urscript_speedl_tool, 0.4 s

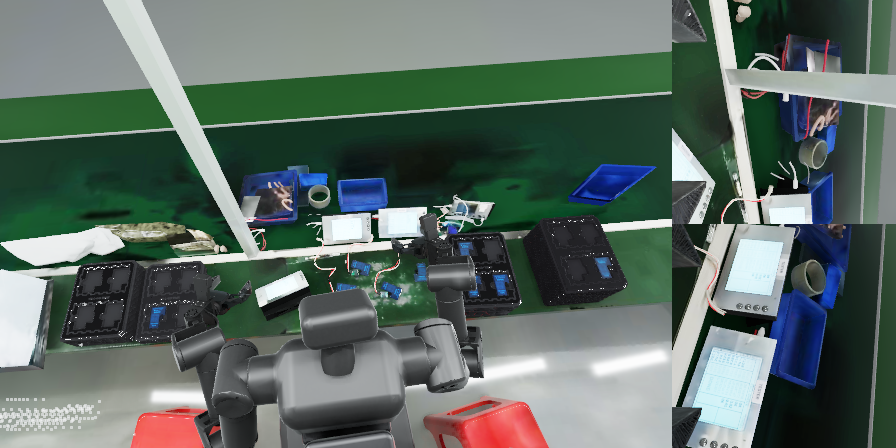R 221 1203 613, -36 64 68, 91 8 41, 108. L -357 1209 453, 26 55 80, 97 -14 -21, 108. Camera 1409, -2 88 48, 100 2 0

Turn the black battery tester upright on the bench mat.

speedl(in_tool([-0.008, -0.098, 0.026, 0.17, -0.12, 0.05]), a=5) # right
rq_move(0) # right
speedl(in_tool([-0.001, 0.014, 0.011, -0.19, 0.11, -0.14]), a=5) # left
rq_move(0) # left
